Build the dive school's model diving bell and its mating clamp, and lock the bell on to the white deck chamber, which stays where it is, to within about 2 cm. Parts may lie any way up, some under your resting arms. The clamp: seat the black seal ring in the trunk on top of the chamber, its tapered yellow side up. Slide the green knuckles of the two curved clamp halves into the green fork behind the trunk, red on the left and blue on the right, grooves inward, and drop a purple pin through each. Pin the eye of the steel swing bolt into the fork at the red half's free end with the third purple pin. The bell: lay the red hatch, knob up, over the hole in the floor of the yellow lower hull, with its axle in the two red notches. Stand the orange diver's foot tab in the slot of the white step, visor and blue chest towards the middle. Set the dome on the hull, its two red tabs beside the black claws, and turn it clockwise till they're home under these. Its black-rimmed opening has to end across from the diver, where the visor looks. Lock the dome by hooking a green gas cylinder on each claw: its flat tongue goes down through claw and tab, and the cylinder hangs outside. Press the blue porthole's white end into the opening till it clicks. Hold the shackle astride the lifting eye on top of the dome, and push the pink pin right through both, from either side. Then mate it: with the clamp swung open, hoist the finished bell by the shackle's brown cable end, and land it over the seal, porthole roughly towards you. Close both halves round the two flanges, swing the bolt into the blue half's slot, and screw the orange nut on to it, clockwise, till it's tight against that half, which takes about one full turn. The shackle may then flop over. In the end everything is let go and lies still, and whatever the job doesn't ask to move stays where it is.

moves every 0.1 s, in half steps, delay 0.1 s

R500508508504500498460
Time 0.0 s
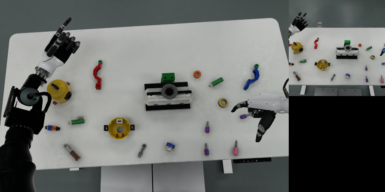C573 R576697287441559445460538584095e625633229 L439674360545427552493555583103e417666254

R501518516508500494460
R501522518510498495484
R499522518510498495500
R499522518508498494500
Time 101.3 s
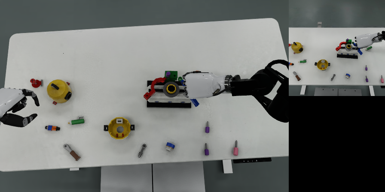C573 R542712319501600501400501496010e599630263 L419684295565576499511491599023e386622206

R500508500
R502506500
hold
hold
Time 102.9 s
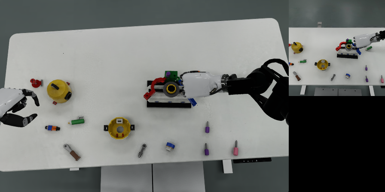C573 R540713320501600500400501495010e597631264 L419684295565576499511491599023e386622206

hold
hold
hold
hold
hold
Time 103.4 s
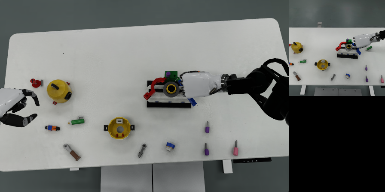C573 R540713320501600500400501495010e596631264 L419684295565576499511491599023e386622206

R498498502
R496498504
R494498504
R492498506
R494498504
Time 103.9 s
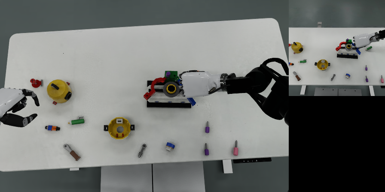C573 R539713320501600500400501495010e596631264 L419684295565576499511491599023e386622206

R494500504500500498495
R492500504
R492500504
R494500504
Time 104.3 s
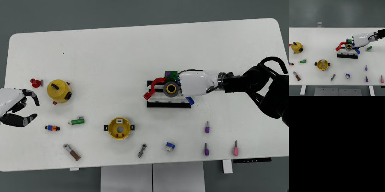C573 R538713321502600500400502495010e594631265 L419684295565576499511491599023e386622206

R496500504
hold
hold
hold
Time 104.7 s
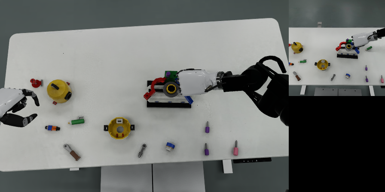C573 R537713322502600500400502495010e594632265 L419684295565576499511491599023e386622206

hold
R500500500500500500521
R500500500500500500521
R500500500500500500513
R500500500500500500505
hold
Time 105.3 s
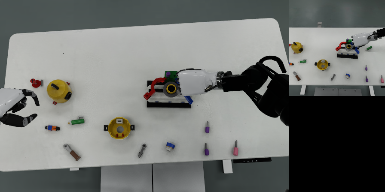C573 R537713322502600500400502495020e594632265 L419684295565576499511491599023e386622206

hold
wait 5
R500488500500500500515
R500476500500500500515
R500470500500500500509
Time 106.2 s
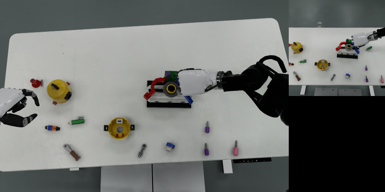C573 R537712322502600499400502495028e594631265 L419684295565576499511491599023e386622206

R502468500
R502480500
R506482496
R509480489498502500500
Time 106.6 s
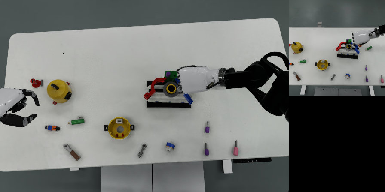C573 R537707322501600500400501495031e595628264 L419684295565576499511491599023e386622206

R511474487498504500500
R511474487
R511472489498504500500e509468489
R511472489e507466488
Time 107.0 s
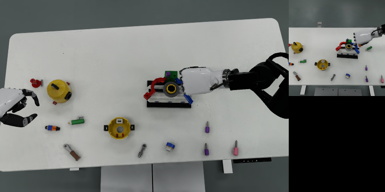C573 R539702318502600497400502497031e598624262 L419684295565576499511491599023e386622206

R504476496
R511488491500504502500
R515494481496506502500
R519492477496506500500
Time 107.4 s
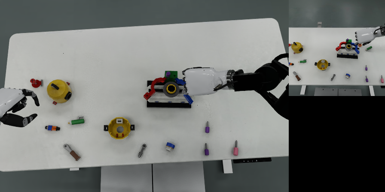C573 R541699315501600496400501499031e600620260 L419684295565576499511491599023e386622206

R519492477496506500500
R519492477496506500500
R517492477496506502500e511476483
R517490477498504502500e509476483
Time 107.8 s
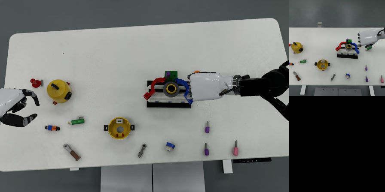C573 R544698311501600493400501502031e603617257 L419684295565576499511491599023e386622206

R509486487500502502500
R511494485498504502500
R517502479496506500500
R519504477496506500500
